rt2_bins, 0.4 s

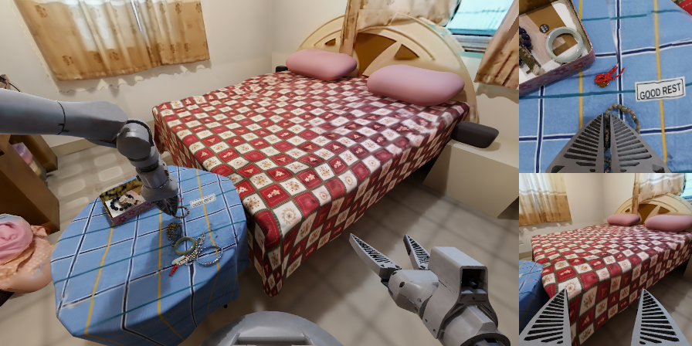R 338 -250 180, 93 2 -36, 0 -100 -4, 119. L 554 354 40, 17 5 -98, 34 -94 0, 7. Base. Camera 46 26 613, 79 1 -62, 1 -100 -1

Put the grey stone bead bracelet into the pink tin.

0 128 128 128 128 128 128 3 127 128 147 128 126 125 250 128 128 128
